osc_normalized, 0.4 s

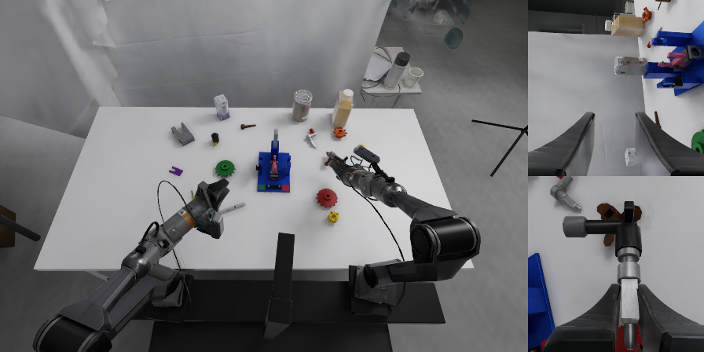R 340 -250 105, 62 8 -78, -38 -84 -39, 12. L 222 135 218, 75 -64 -15, -14 8 -99, 27. Camera -173 38 927, 52 -2 -85, -1 -100 2

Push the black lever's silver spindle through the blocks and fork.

[-0.015, 0.193, 0.005, -0.163, -0.148, 0.373, 1.00, -0.069, -0.167, -0.183, 0.337, -0.098, -0.285, 0.52]
